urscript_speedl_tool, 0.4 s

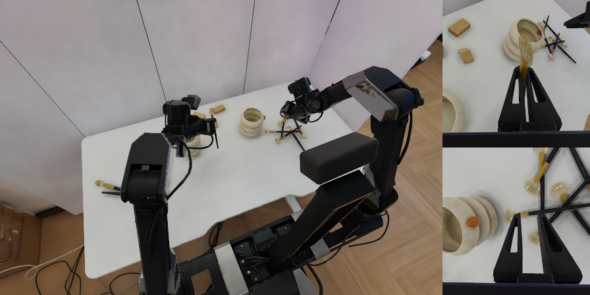R 284 684 615, -10 84 53, 90 30 -30, 20. L -29 589 508, 59 42 69, 81 -37 -46, 7. Camera 802, 0 83 55, 100 0 0

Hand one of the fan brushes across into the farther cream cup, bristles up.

speedl(in_tool([0.098, 0.040, 0.076, -0.46, 0.11, 0.46]), a=5) # right
rq_move(203) # right
speedl(in_tool([0.033, -0.095, -0.092, 0.46, 0.16, 0.25]), a=5) # left
rq_move(255) # left
